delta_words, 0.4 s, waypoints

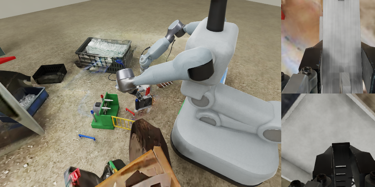R 17 999 1140, -7 98 19, -93 1 -38, 15. L 24 982 900, 53 82 21, 37 0 -93, 29. Camera 1090, 0 71 70, 100 0 0

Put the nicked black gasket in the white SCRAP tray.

R right 1 down 12 near 1 tipaway 0 close 15 L right 0 tipaway 0 close 29
